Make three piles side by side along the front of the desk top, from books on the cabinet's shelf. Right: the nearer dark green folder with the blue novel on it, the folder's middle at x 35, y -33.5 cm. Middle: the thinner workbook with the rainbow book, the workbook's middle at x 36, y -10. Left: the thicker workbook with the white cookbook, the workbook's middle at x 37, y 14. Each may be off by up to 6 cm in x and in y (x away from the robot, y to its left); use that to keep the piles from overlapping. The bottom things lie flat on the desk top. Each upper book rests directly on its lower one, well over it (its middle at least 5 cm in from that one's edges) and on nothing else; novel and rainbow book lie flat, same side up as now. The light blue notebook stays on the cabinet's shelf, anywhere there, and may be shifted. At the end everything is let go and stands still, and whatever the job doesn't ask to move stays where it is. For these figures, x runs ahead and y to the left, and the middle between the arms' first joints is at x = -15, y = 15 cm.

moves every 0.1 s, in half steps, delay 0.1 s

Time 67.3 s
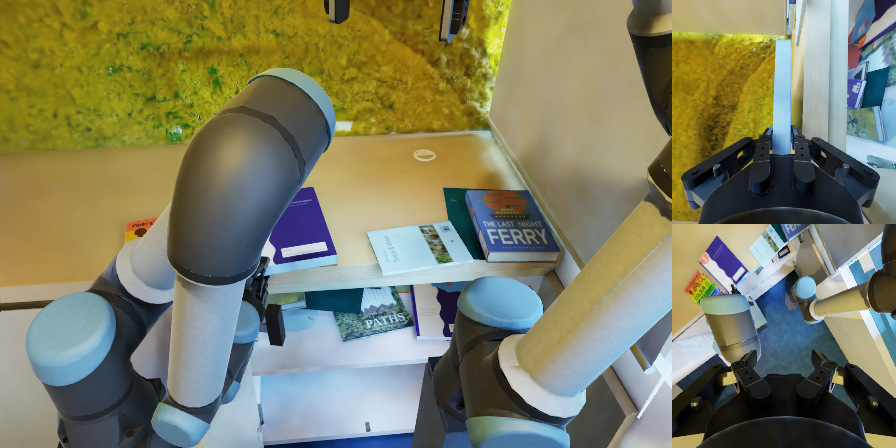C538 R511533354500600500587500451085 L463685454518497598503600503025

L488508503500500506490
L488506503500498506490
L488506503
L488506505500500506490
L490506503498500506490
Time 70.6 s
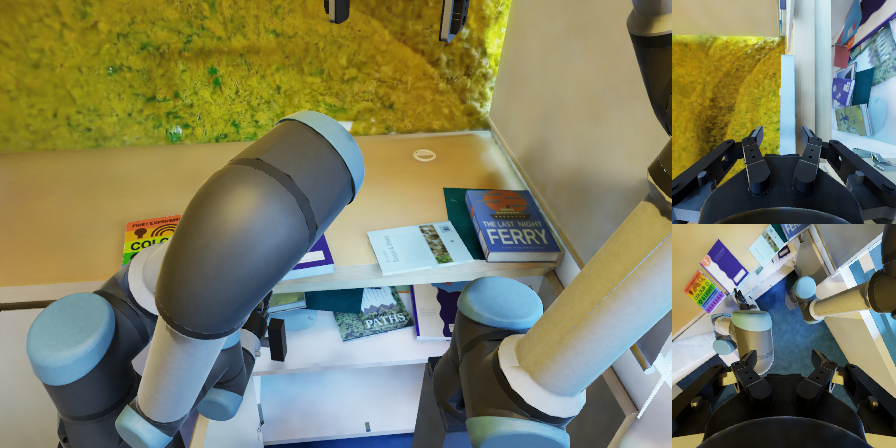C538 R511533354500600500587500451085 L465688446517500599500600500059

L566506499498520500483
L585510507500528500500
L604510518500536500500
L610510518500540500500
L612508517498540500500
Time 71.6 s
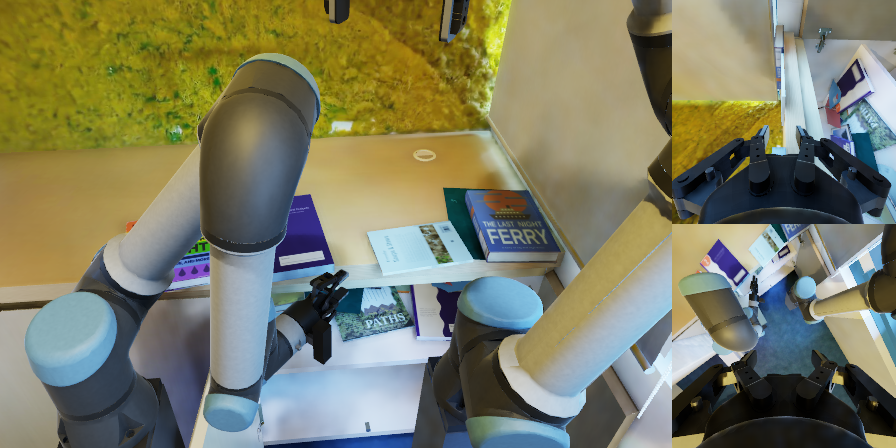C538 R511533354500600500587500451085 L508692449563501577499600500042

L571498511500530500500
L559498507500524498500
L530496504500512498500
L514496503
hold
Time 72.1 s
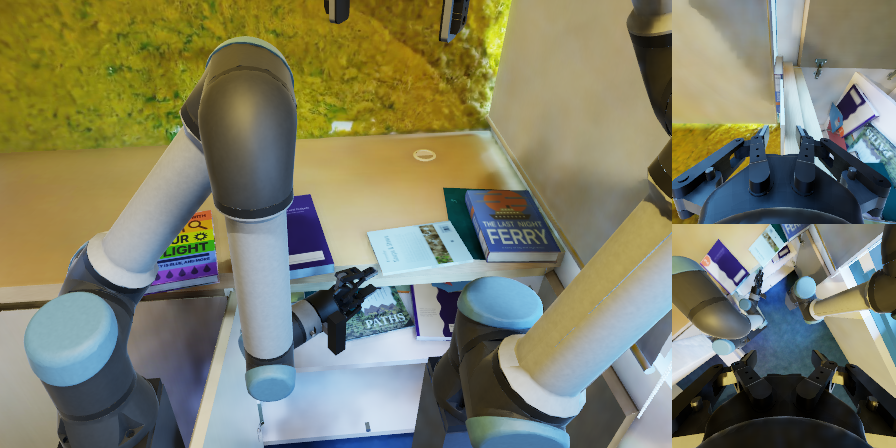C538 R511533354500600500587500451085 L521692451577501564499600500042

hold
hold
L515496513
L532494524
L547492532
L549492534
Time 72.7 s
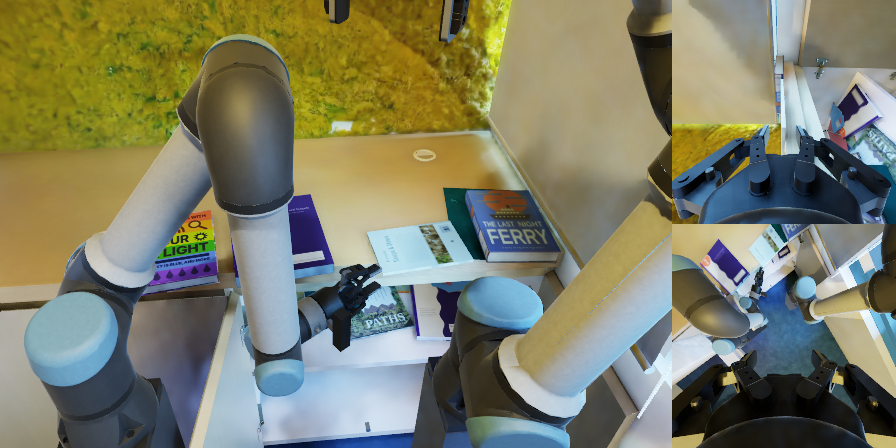C538 R511533354500600500587500451085 L524692454577501564499600500042

L541494531
L532494526
L517498513
L508500505
L500502500502500500460
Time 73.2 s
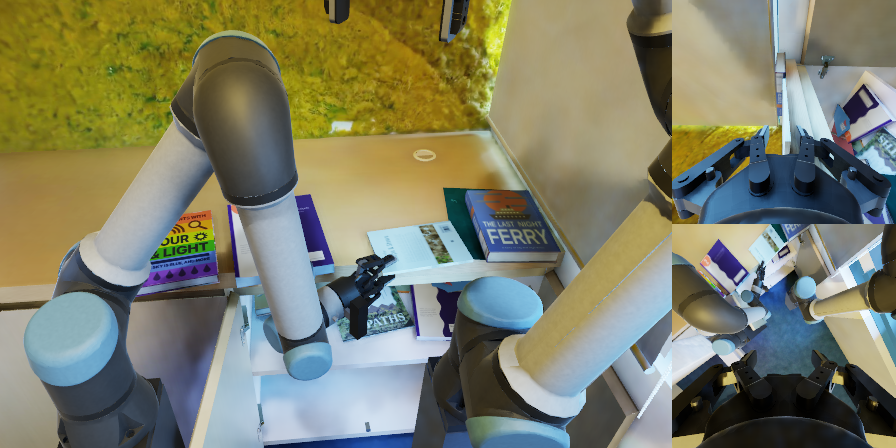C538 R511533354500600500587500451085 L532691459577500564500600500042

L500502500502500500460
L500502500502500500460
L500502500500500500474
L500502500500500500490
L500500500500500500492
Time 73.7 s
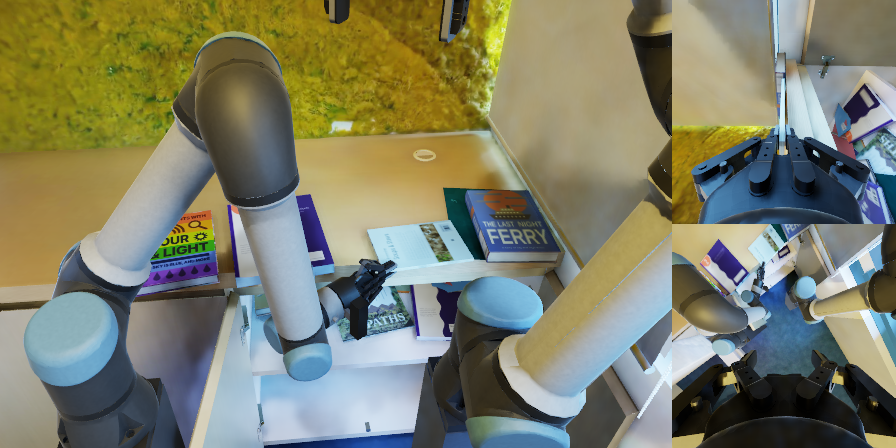C538 R511533354500600500587500451085 L532691459577500564500600500008

L500500500500500500492
L500500500500500500492
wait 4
L500490498
L498480498
L498466496500498500492
L496462494502496500492
L498472494
L498486496
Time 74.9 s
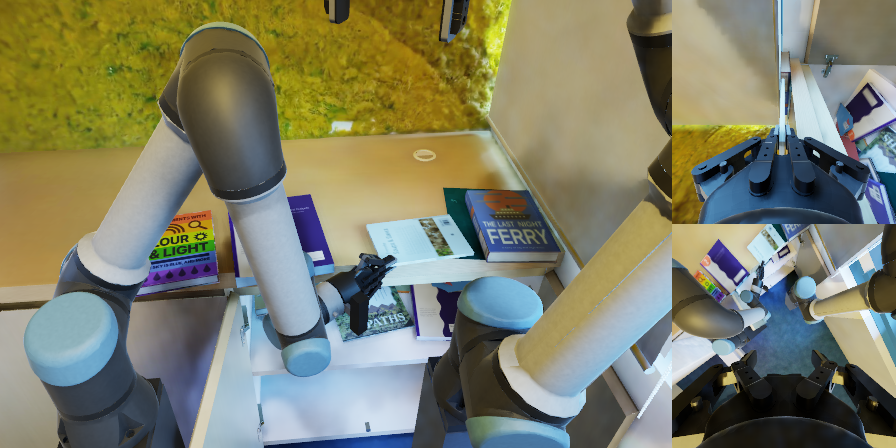C538 R511533354500600500587500451085 L531686459576500565500600501008

L500496500
hold
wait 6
L492498503500492500492
L486494505498484500492
L477490508498472500492
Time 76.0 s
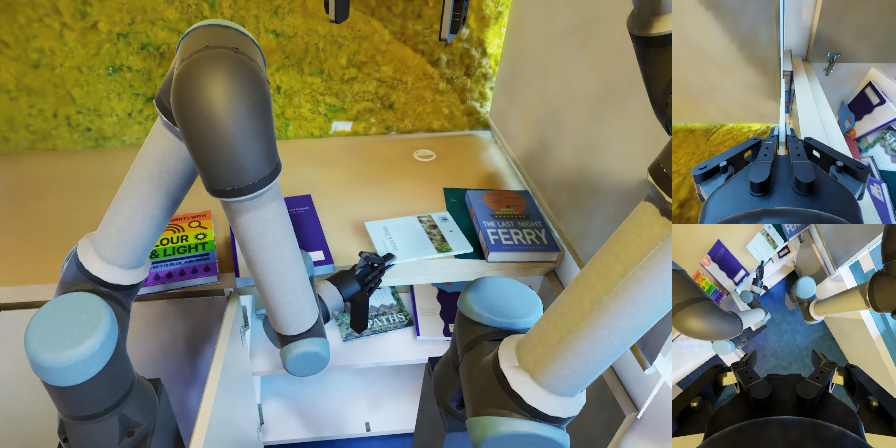C538 R511533354500600500587500451085 L530685459574499567500600501008

L473488510500468500492
L467486509500462500492
L465484509500458500492
L462482503500456498492
L460482503500456498492
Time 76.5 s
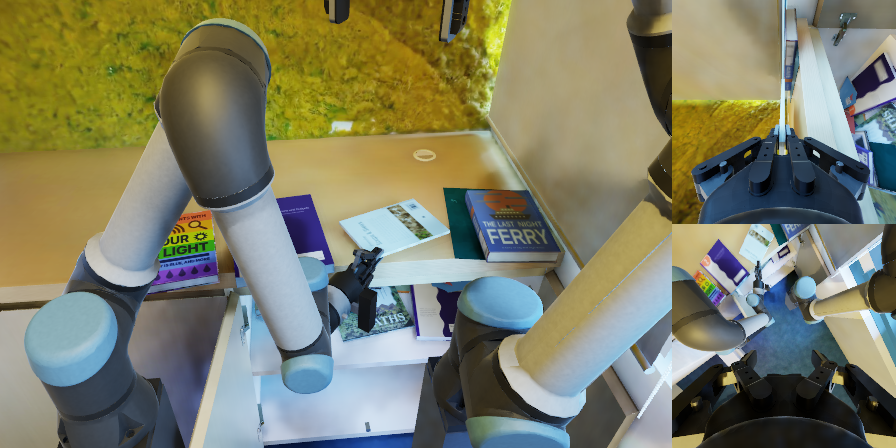C538 R511533354500600500587500451085 L523682461552500585499600500008

L456484497500458500492
L456484495500458500492
L453486492500458500492
L453488490500456498492
L451488486500456498492
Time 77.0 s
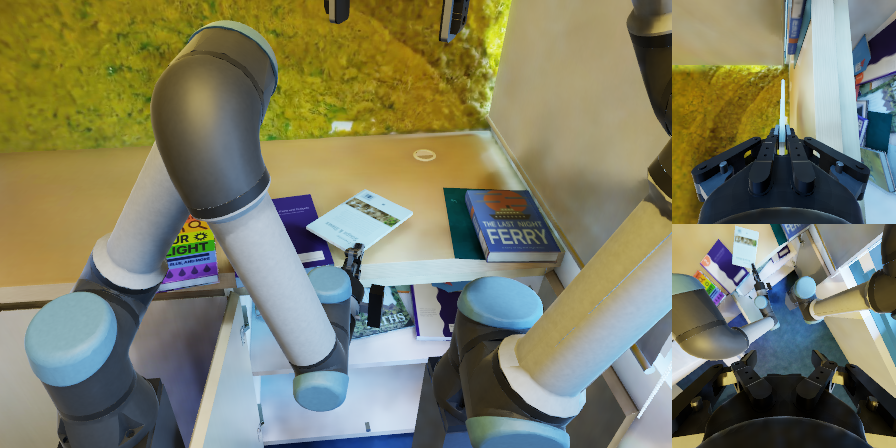C538 R511533354500600500587500451085 L512678460521500598499600500008

L451490484500456498492
L448494480500456500492
L448496478500456500492
L446500474500458500492
L446502474502458500492
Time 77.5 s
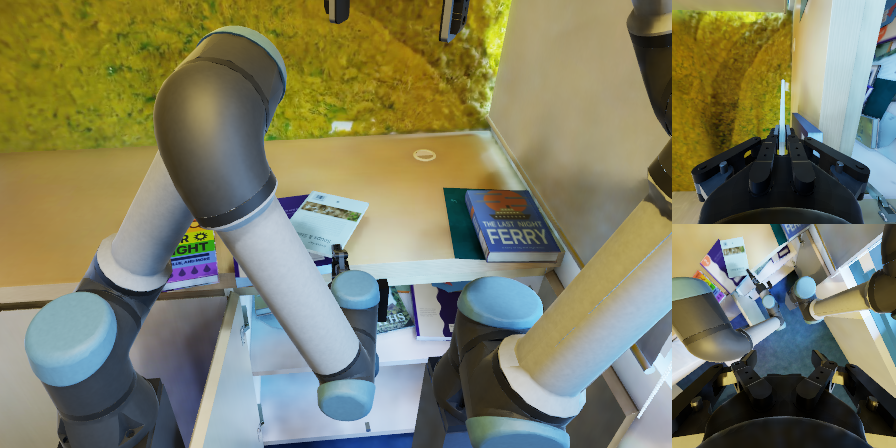C538 R511533354500600500587500451085 L500676456486500599500600500008

L448504472502458502492
L450506474500460502492
L456506475500466500492
L460506479500470500492
L473508486500478500492
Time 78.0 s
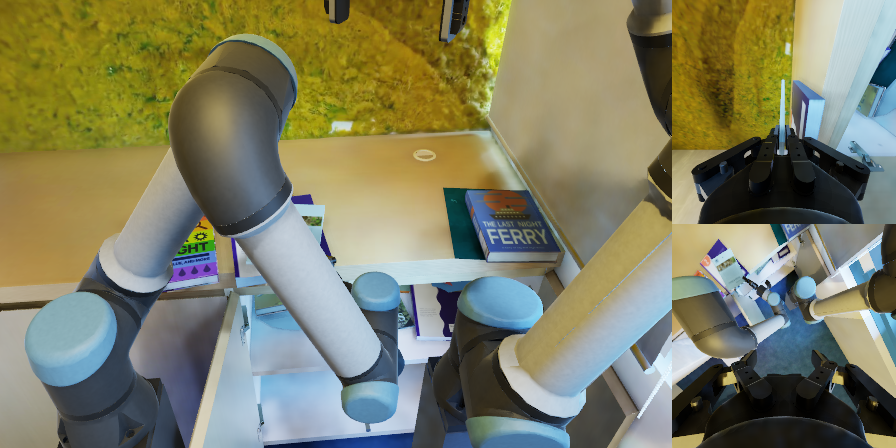C538 R511533354500600500587500451085 L489676450457500590500600500008

L479512492500484502492
L492522499500494502492
L496530500
L498534504
L498534504
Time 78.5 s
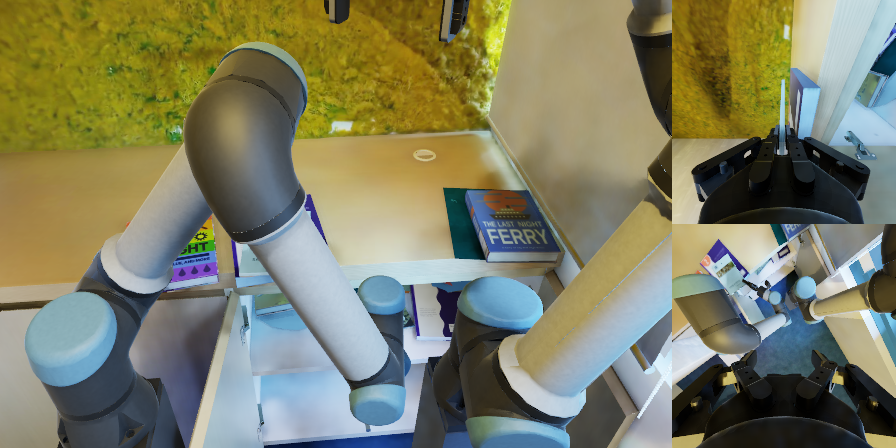C538 R511533354500600500587500451085 L486680449449500586500600500008

L498524504
L500512502
L498504500500500500529
L498504500500500500529
L498504502500500500529
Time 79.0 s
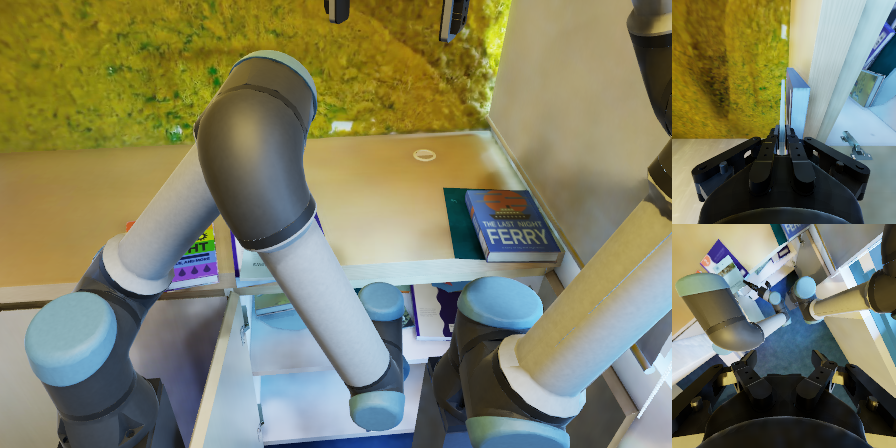C538 R511533354500600500587500451085 L485683449449500586500600500014

L500502502500500500518
L500500500500500500506
hold
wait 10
L501502488
L502504478500504500500
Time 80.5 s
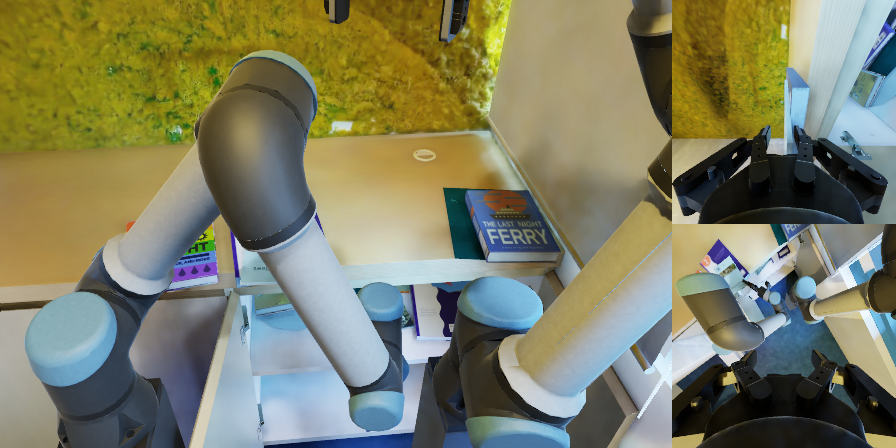C538 R511533354500600500587500451085 L485683449449500586500600500037

L501506468500506500500
L500504474500506500500
L498504474500506500463
L494504472500506500463
L494504468500508500463
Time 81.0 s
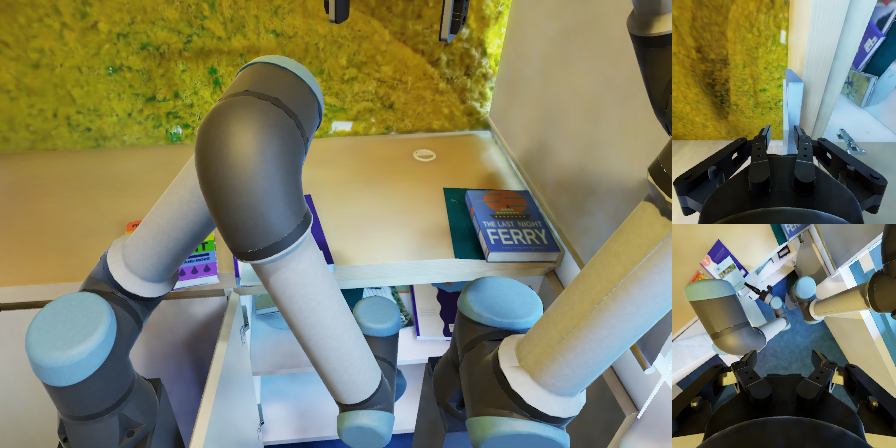C538 R511533354500600500587500451085 L486685443453500588500600500029

L494502468500508500479
L494502472500508500492
L484502479500508500492
L475502488500510500492
L469502490500512500492
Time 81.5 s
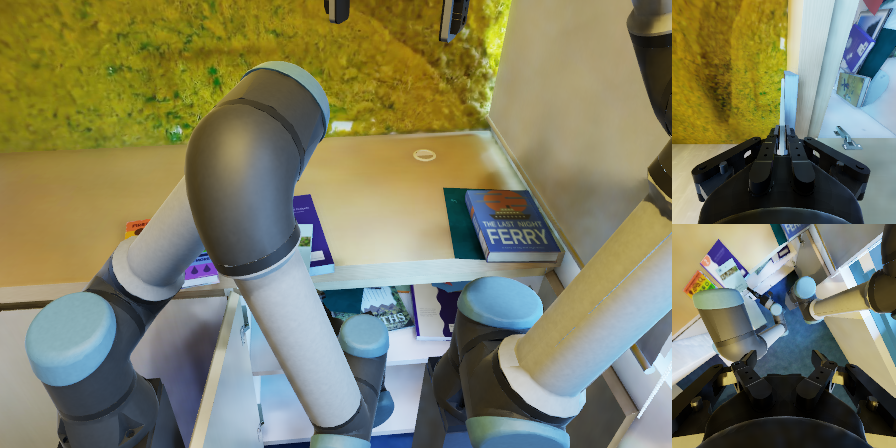C538 R511533354500600500587500451085 L484686437459499591499600500008

L469502490500512500492
L473502490500510498492
L472500496500510498492
L470500502500510500492
L466500505500510500492
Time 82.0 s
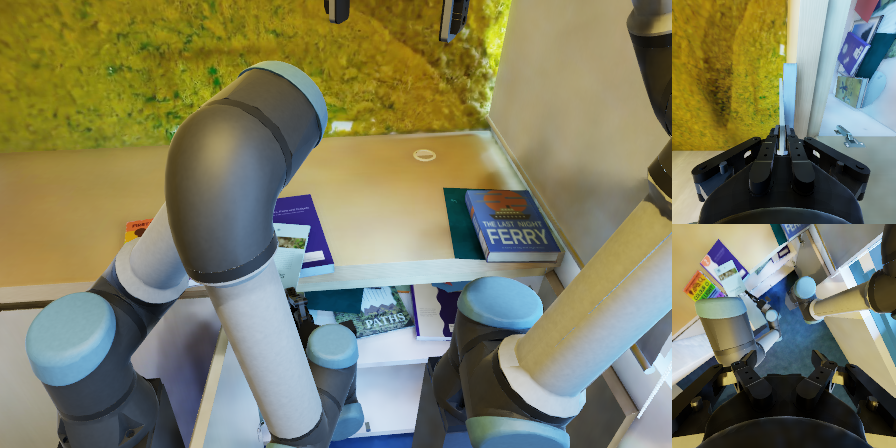C538 R511533354500600500587500451085 L477687435467500594500600500008

L468500504500508500492
L470500504500508500492
L471498508500508500492
L469498512500506500492
L469498514500506498492
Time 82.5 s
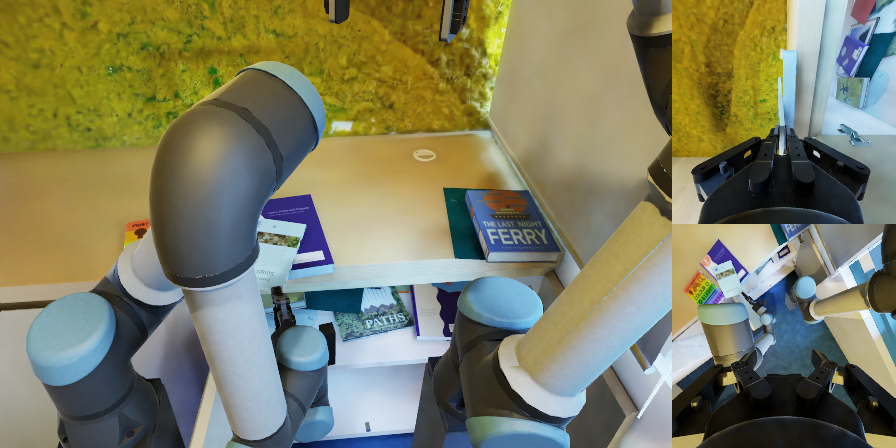C538 R511533354500600500587500451085 L470687436474499596499600501008

L475500514
L481498520
L488498525
L488500531
L489500533
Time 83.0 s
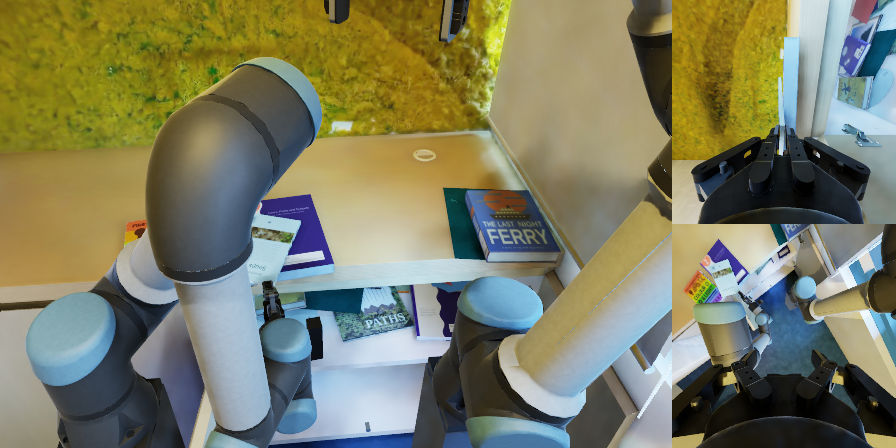C538 R511533354500600500587500451085 L466687441476499597500600501008

L490500529
L490500529
L500500500
L500500500500500500492
L502498500
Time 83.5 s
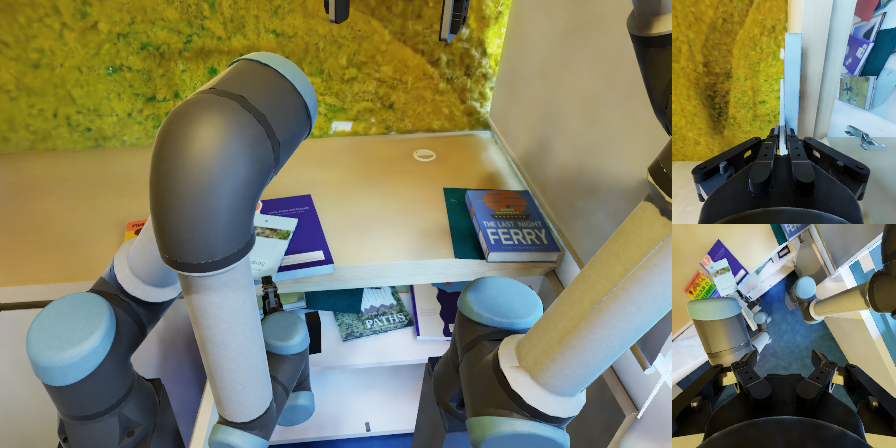C538 R511533354500600500587500451085 L465686443476499597499600501008

L503498488
L501500492
L500500494
hold
hold
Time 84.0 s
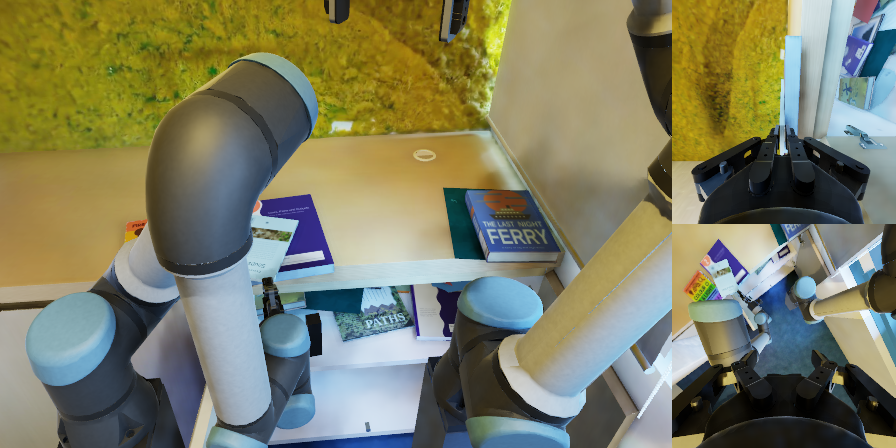C538 R511533354500600500587500451085 L466686442476499597499600501008

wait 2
L510498501500496500492
L522498504500490500492
L541496509500484500492
L547494514500480500492
L556492518500478500492
L556492522500476500492
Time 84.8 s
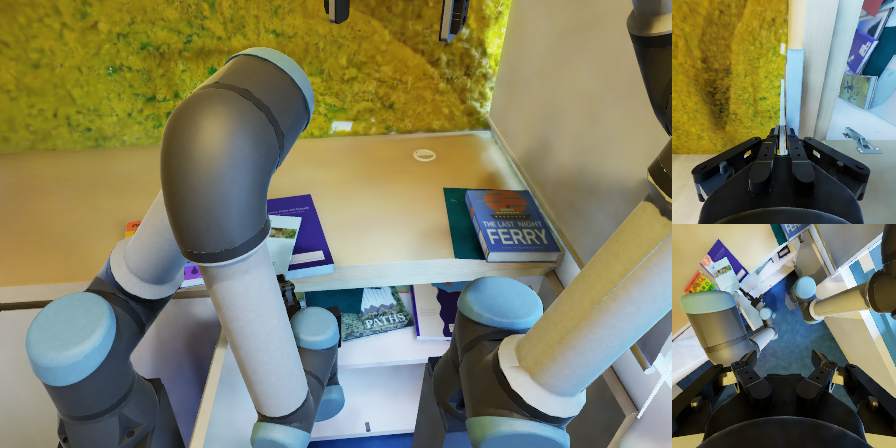C538 R511533354500600500587500451085 L473685444467499594499600501008

L556496522500476500492
L554500522500478500492
L546504519500482500492
L535504517500484500492
L519502509500490500492
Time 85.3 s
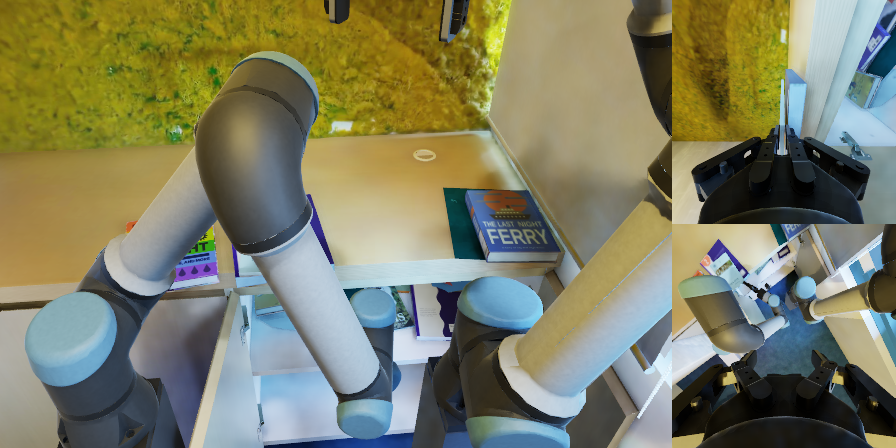C538 R511533354500600500587500451085 L485685448452499588500600500008

L506502504
L500500500500500500529
L500500500500500500529
L500500500500500500529
L500500500500500500518
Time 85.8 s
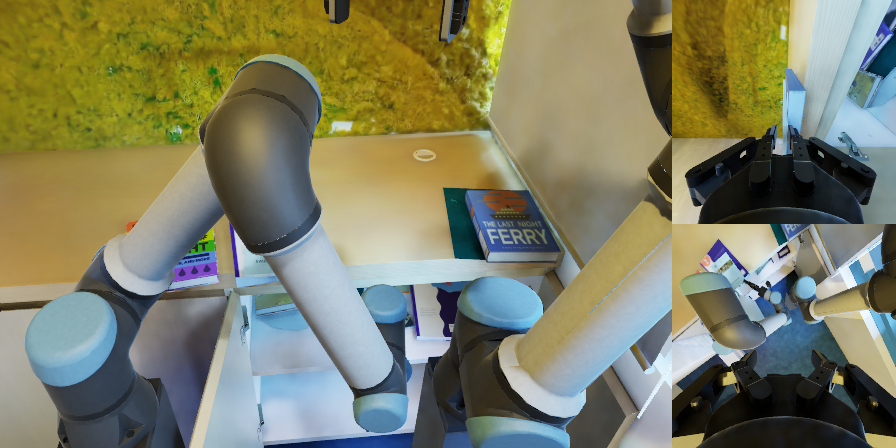C538 R511533354500600500587500451085 L487685449449500586500600500025

L500500500500500500505
hold
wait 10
L501504490500506500500
L502506478500510500500
L504506472500512500500
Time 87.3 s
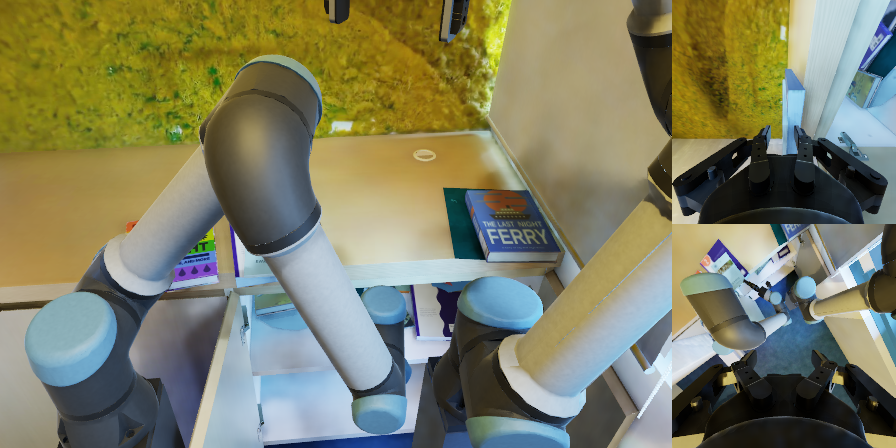C538 R511533354500600500587500451085 L487685448451499587500600500037

L494504476500512500500
L484504479500512500500
L478504480500514500500
L478502478500512500500
L487500485500508500500
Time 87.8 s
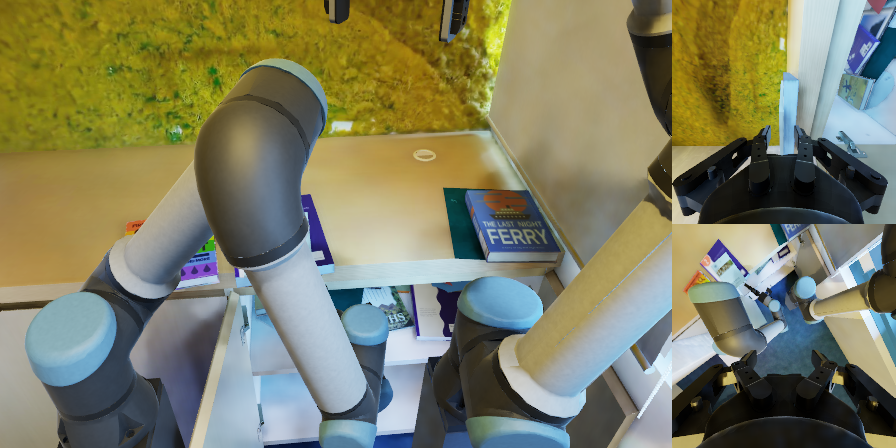C538 R511533354500600500587500451085 L484687443459499591499600501037

L483500491498508498463
L479500494498510498463
L469500492500512498463
L471500492500512500479
L475500494500510500495
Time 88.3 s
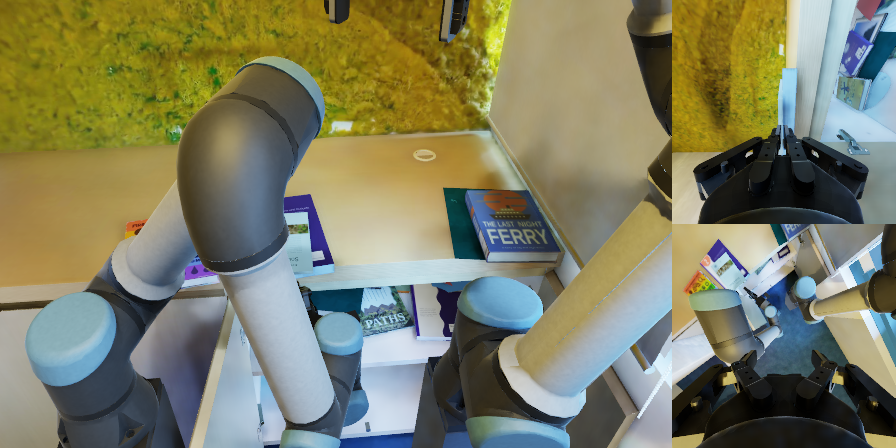C538 R511533354500600500587500451085 L479687441466500594499600500003

L476498500500508500500
L474498506500508498500
L471498510500508498500
L473500508500510498499
L478500506500508500499
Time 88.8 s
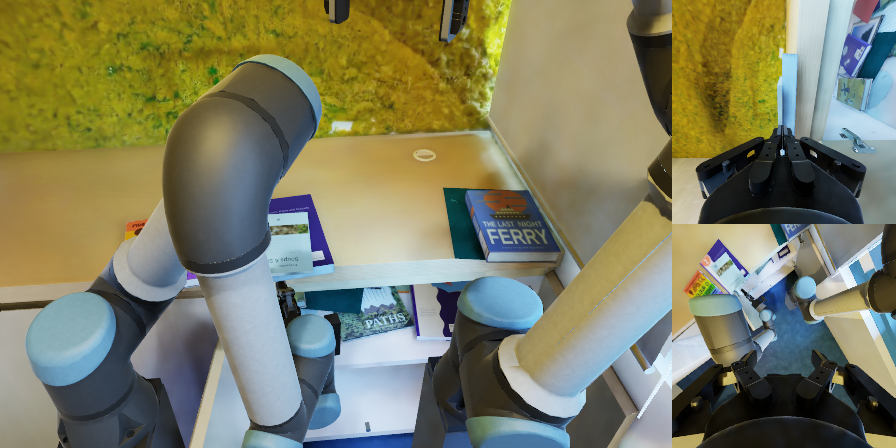C538 R511533354500600500587500451085 L472687442472500596499600500001

L479498510500506498499
L479498516500504498499
L481498516
L489500515
L495498514
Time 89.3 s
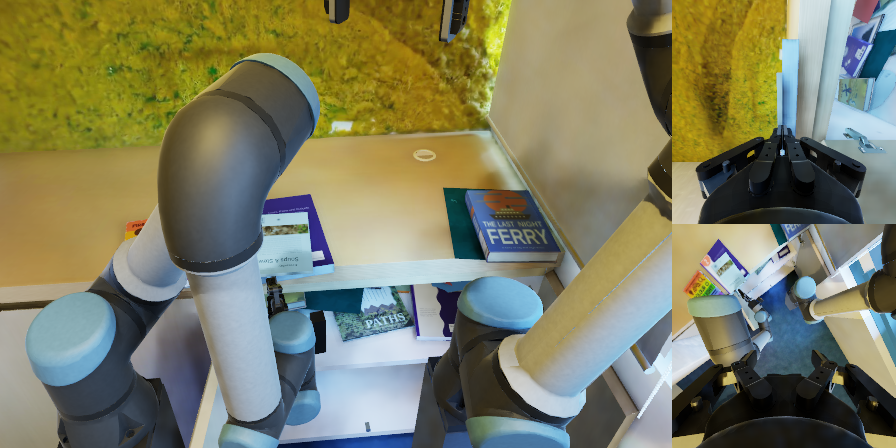C538 R511533354500600500587500451085 L467687444476500597499600500001

L496498520
L496498522
L494500527
L494500527
L494500523
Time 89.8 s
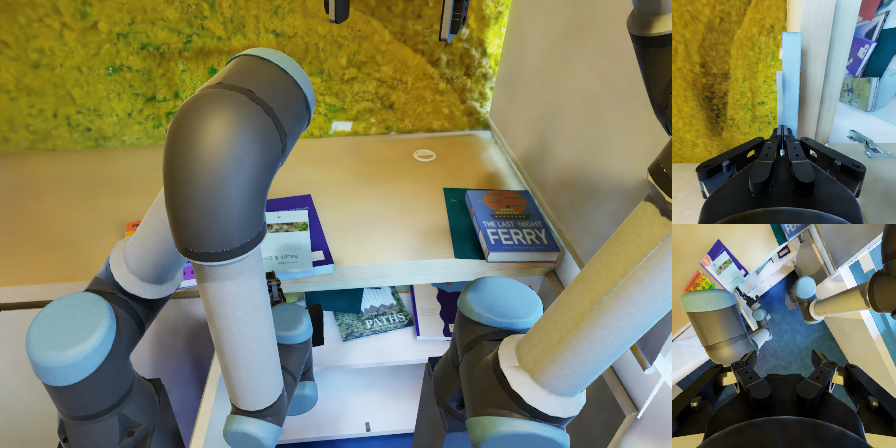C538 R511533354500600500587500451085 L466687449476500597499600500001

L496500520
L500500500
L500500500
L505498486
hold
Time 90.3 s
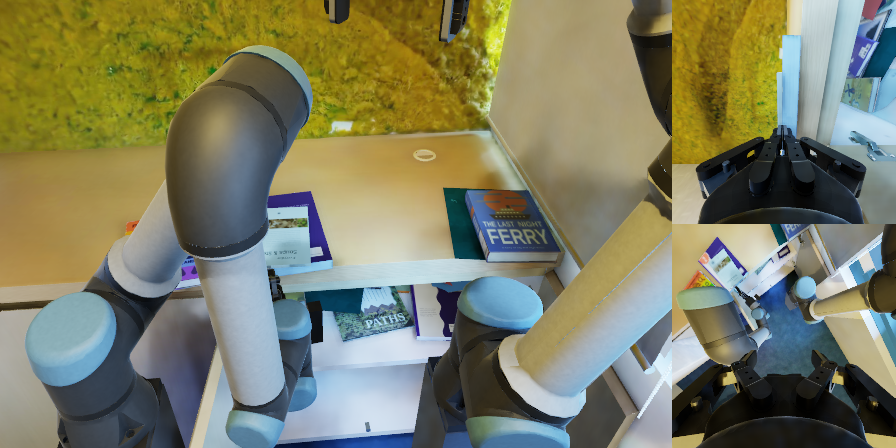C538 R511533354500600500587500451085 L466687450476500597499600500001

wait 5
L500500504
L499500508
L497500512
L497500514
L495500516
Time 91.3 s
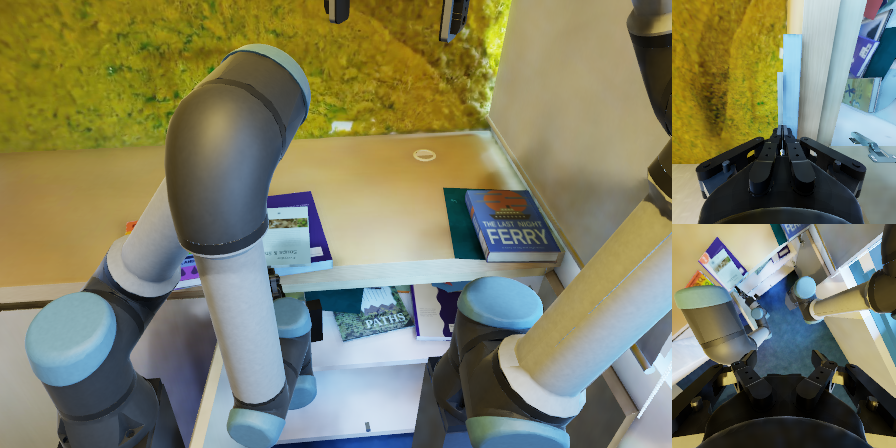C538 R511533354500600500587500451085 L466687451476500597500600500001

L495500516
L497500516
L497498514
L497498514
L495500512
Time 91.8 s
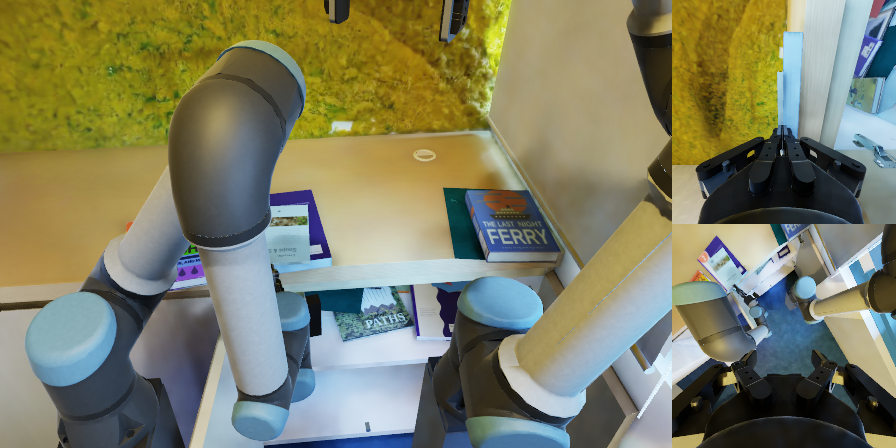C538 R511533354500600500587500451085 L465687454476500597500600500001

L495500512
L497500510
L497500510
L497500510
L497500510
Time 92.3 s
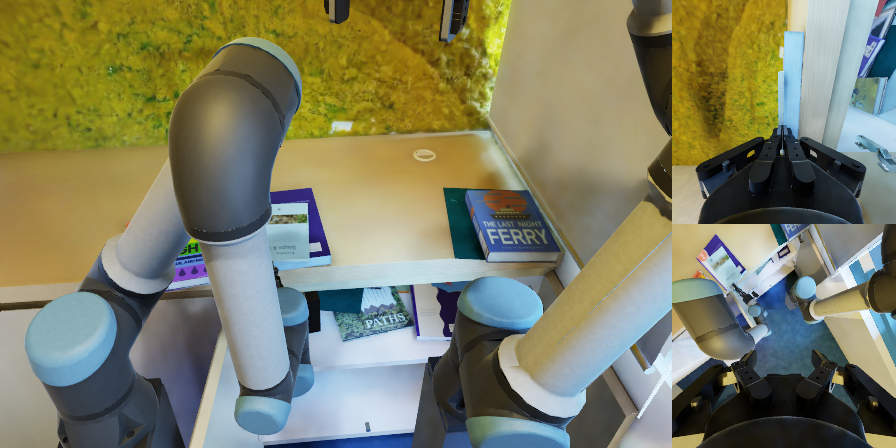C538 R511533354500600500587500451085 L465687457476500597500600500001

L497500508
L499500508
L498500506
L498500506
L498500506
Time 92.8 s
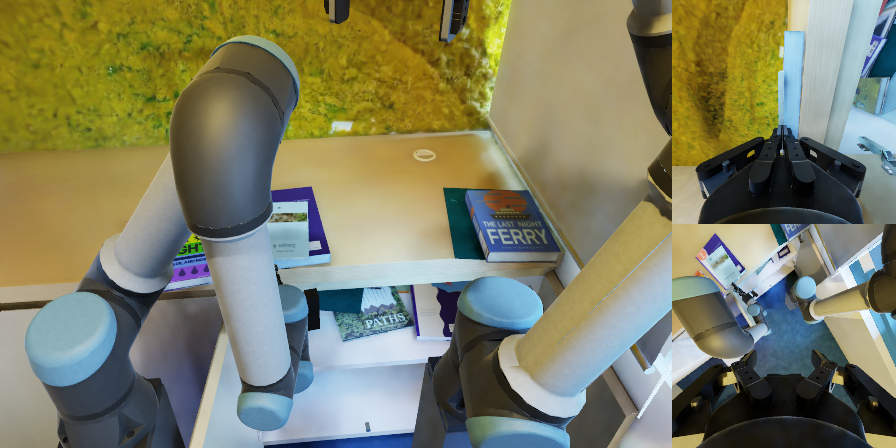C538 R511533354500600500587500451085 L464686458476500597500600500001

L497500508
L497500508
L499500508
L498500506
L498500506
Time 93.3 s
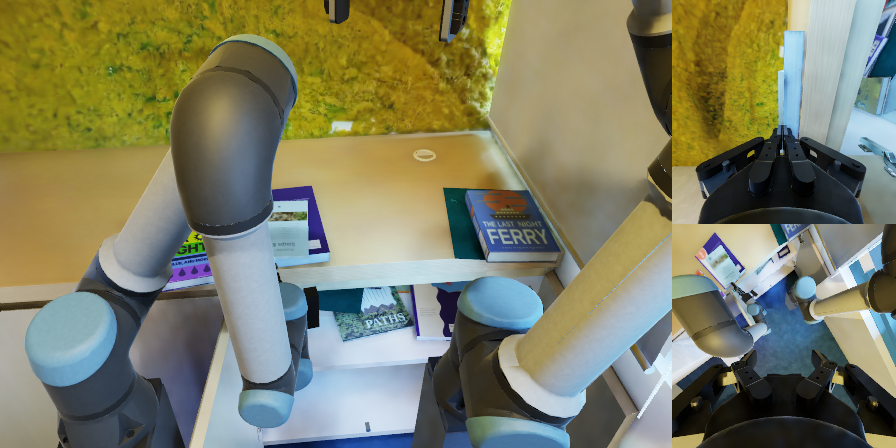C538 R511533354500600500587500451085 L464686459476500597500600500001

L496500506
L496500506
L498500504
hold
hold
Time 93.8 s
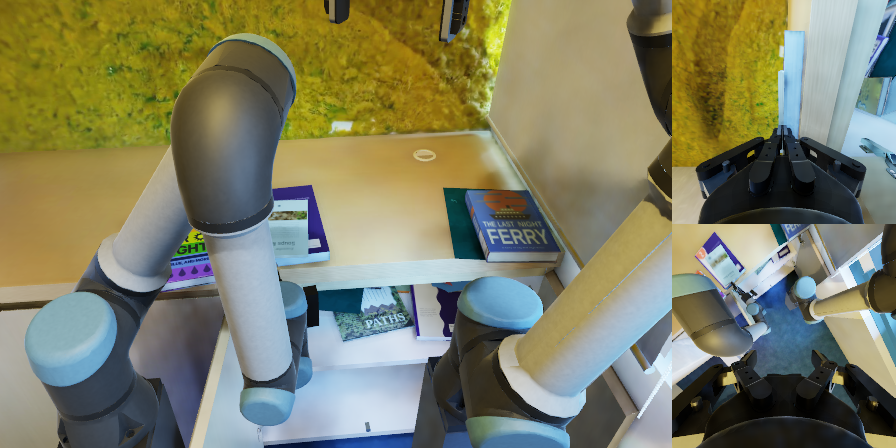C538 R511533354500600500587500451085 L464686460476500597500600500001

L505500482500504502499
L509500461500508502499
L518504446500510500540
L520508448500510498540
L540528471501512490540
L556544492505516484530
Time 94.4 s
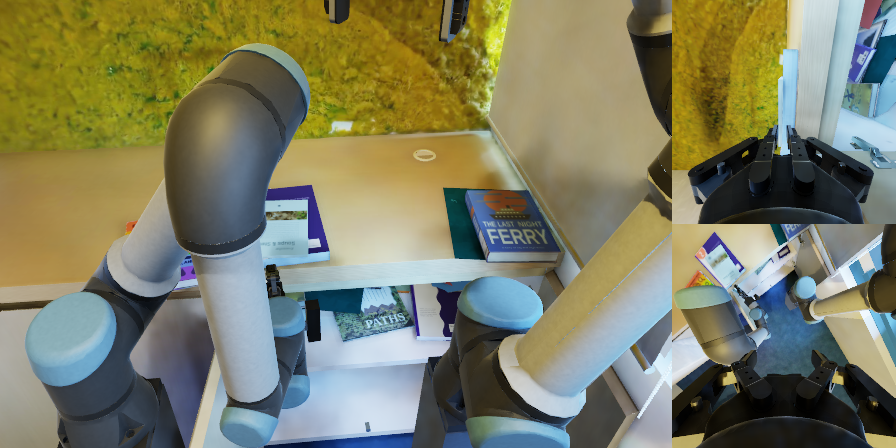C538 R511533354500600500587500451085 L468687451482500598501600500021

L577568508506518475517
L587578509506522473500
L591588511502524472500
L589588513502524472500
L588590517498524472500
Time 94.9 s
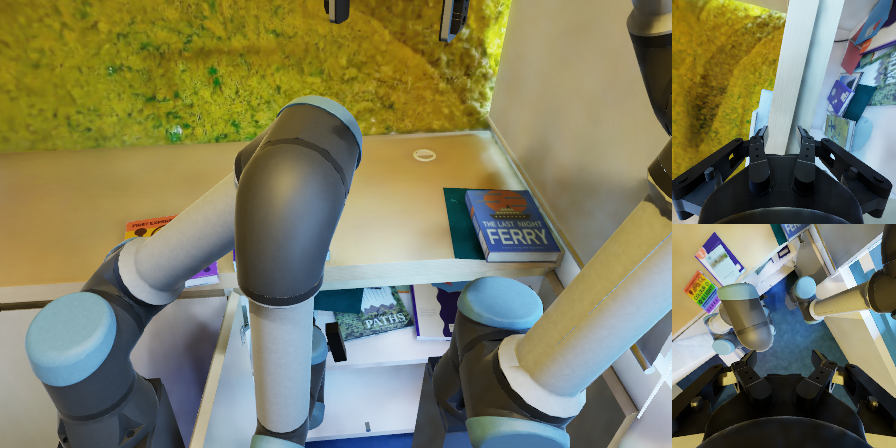C538 R511533354500600500587500451085 L486703452498499600521598502044

L588592521498524472500
L582592528494524472500
L581594534492524471500
L578592542488524471500
L578594546484524471500
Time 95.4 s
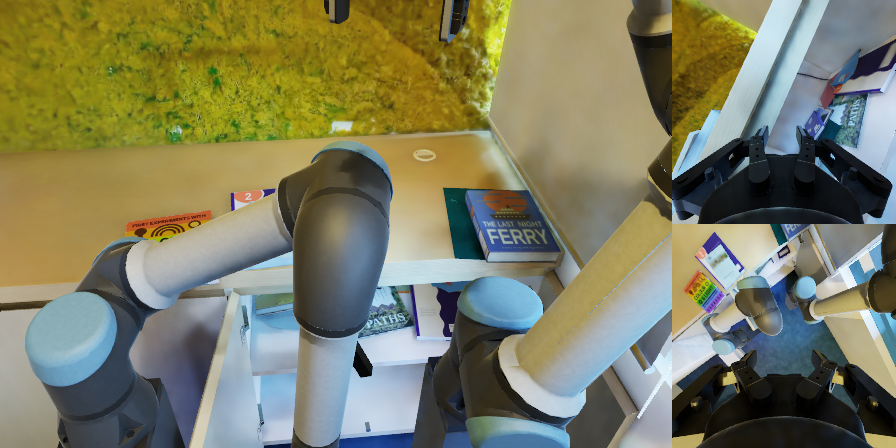C538 R511533354500600500587500451085 L506723458517501598543590492044

L574590552482524473500
L573590557482524473500
L571586563480522473500
L571586565478522472500
L569584567476522472500
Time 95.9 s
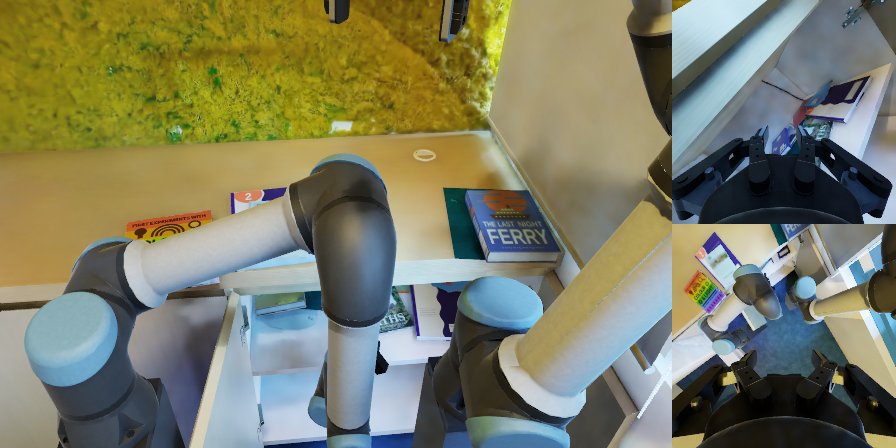C538 R511533354500600500587500451085 L523742470536509593558576470044

L570584569476524474500
L570582569476524474500
L570582571474524474500
L570580569472522474500
L572578569470520476500
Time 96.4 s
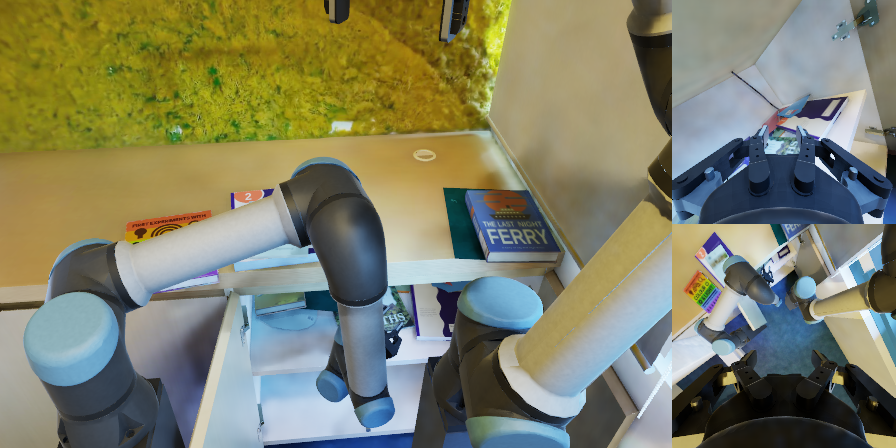C538 R511533354500600500587500451085 L541760486556516581565553445044

L576576568468518478500
L578574568466518481500
L580572568463518483500
L580570568461518485500
L573562565459518489500
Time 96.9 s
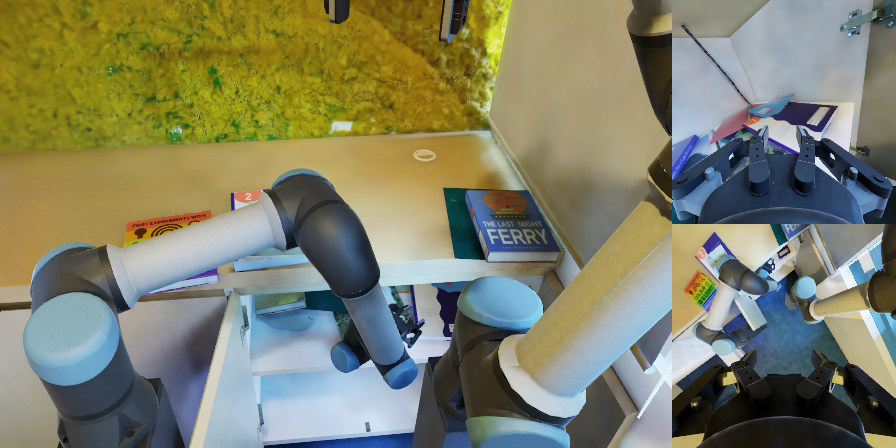C538 R511533354500600500587500451085 L559775502570525567562525425044

L565556559459516493500
L545542543466512497500
L530534530474510500500
L511522513486506501500
L500516504
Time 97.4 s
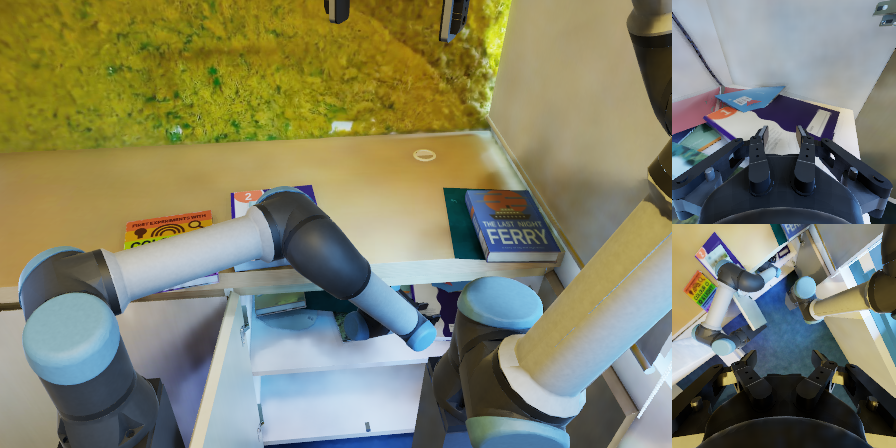C538 R511533354500600500587500451085 L572784513578537550554501416044

L494512498
L494510498
L494510498
L494510496
L496506498
L496504498
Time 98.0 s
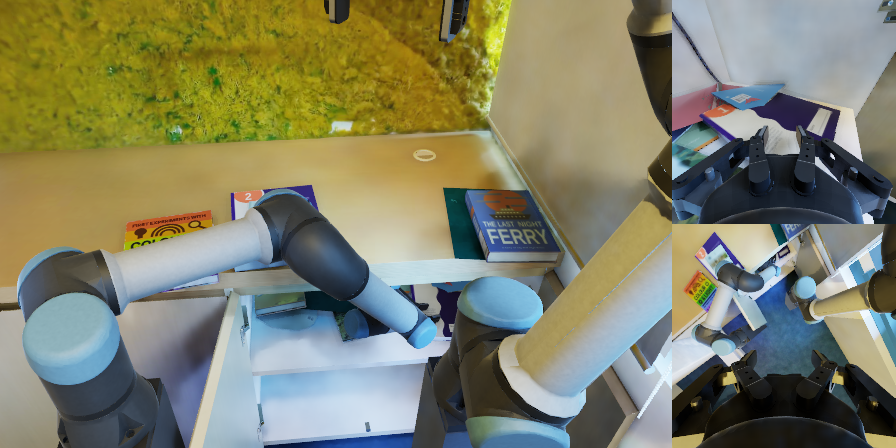C538 R511533354500600500587500451085 L572785513578538549553500415044

L498504498
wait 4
L498502500
L498504498
L496506498
L496508496
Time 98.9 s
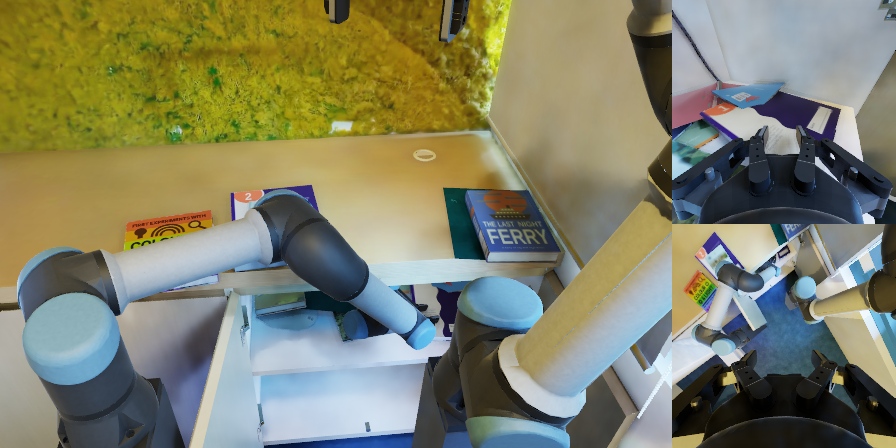C538 R511533354500600500587500451085 L571786513578538549553500415044

L496508496
L496508496
L496506496
L496506496
L496506496
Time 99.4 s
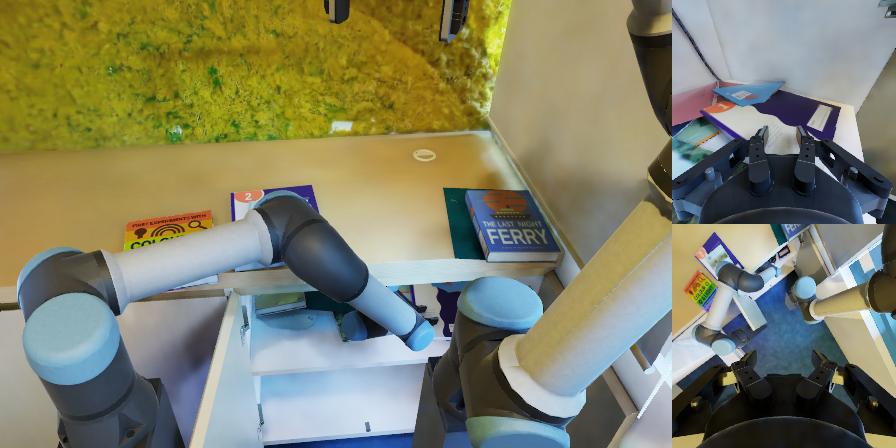C538 R511533354500600500587500451085 L571787513578538549553500415044

L496506496
L496506496
L496508496
L496508496
L494508496
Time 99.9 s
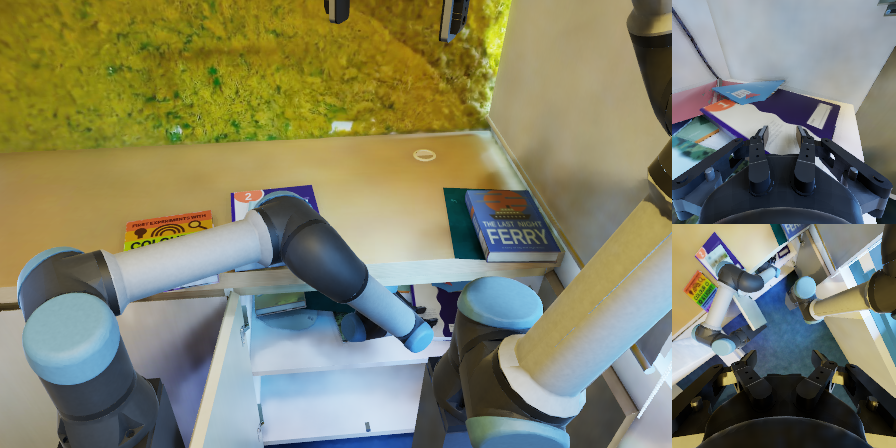C538 R511533354500600500587500451085 L570788512578538549553500415044

L494510496
L494512494
L494510494
L494510494
L494510494
